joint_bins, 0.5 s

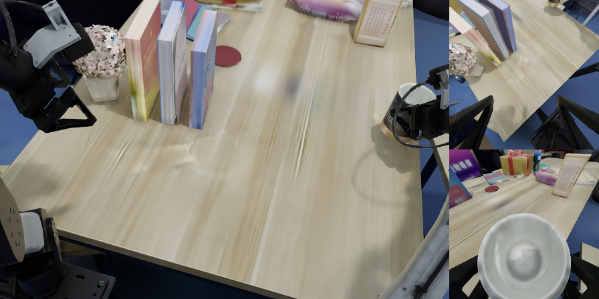R joints -21 125 88 -13 -52 -43, 531 -309 103, 65 60 -47, 68 -74 -1, 79. L joints 34 58 67 -86 38 69, 190 253 246, 49 -42 -76, -64 -77 0, 98. Camera -230 -61 696, 66 12 -75, 26 -96 8

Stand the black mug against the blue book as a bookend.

150 129 130 120 125 120 176 128 128 128 128 128 128 254
